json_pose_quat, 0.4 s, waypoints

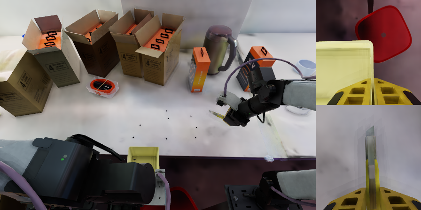R 270 -257 49, 28 29 -92, 82 -57 7, 13. L -7 55 101, 2 -36 -93, -100 -3 -1, 2. Camera -63 1 546, 62 3 -78, 2 -100 -2
{"right": {"position": [0.270, -0.257, 0.049], "rotation": [0.062, -0.863, -0.462, -0.193], "gripper": 0.013}, "left": {"position": [-0.007, 0.055, 0.101], "rotation": [0.124, 0.706, -0.684, 0.132], "gripper": 0.002}}

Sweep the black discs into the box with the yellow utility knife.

{"right": {"position": [0.293, -0.237, 0.055], "rotation": [0.042, -0.854, -0.471, -0.217], "gripper": 0.000}, "left": {"position": [-0.030, -0.003, 0.096], "rotation": [0.142, 0.687, -0.695, 0.161], "gripper": 0.000}}
